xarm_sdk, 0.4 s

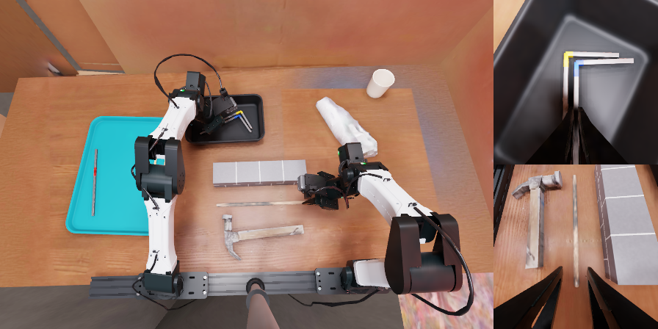R 237 -144 67, 0 60 -80, 100 -5 -4, 34. L 524 119 26, 19 -41 -89, -89 -46 2, 7. Camera 30 30 913, 35 0 -94, -3 -100 -1
right.set_servo_cartesian([236.9, -143.8, 67.1, -177.1, -37.0, 85.5])
right.set_gripper_position(310)
left.set_servo_cartesian([523.9, 118.6, 25.7, 178.5, -27.1, -62.0])
left.set_gripper_position(61)

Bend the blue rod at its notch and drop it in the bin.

right.set_servo_cartesian([235.9, -130.8, 70.5, -178.0, -41.5, 88.8])
right.set_gripper_position(318)
left.set_servo_cartesian([525.8, 118.4, 27.0, 178.8, -27.3, -62.1])
left.set_gripper_position(0)
